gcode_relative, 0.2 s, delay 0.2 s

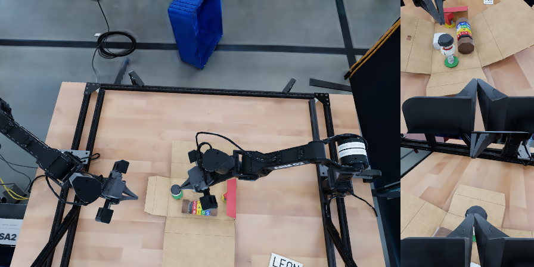R -50 61 115, -26 81 -53, 95 30 -1, 0. L -91 214 118, -13 -77 -62, -99 16 1, 0. Camera -224 7 992, 38 1 -92, 5 -100 1

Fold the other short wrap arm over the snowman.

T2 G91 G1 X-0.7 Y1.6 Z-17.5 A0.1 B-0.1 C0.3 S0.0
